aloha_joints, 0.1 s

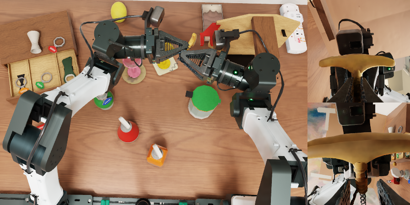R joints 0 90 46 47 -70 80, 372 -95 278, 35 94 2, 23 -7 -97, 29. L joints -25 116 75 54 65 -89, 398 -93 286, 1 -100 8, -24 8 97, 10. Camera 47 -26 869, 32 1 -95, 3 -100 0
[-0.429, 2.019, 1.307, 0.947, 1.138, -1.549, 0.10, -0.003, 1.564, 0.795, 0.826, -1.226, 1.389, 0.31]

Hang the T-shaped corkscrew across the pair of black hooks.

[-0.429, 2.019, 1.307, 0.947, 1.138, -1.549, 0.00, -0.001, 1.561, 0.798, 0.824, -1.218, 1.389, 0.32]
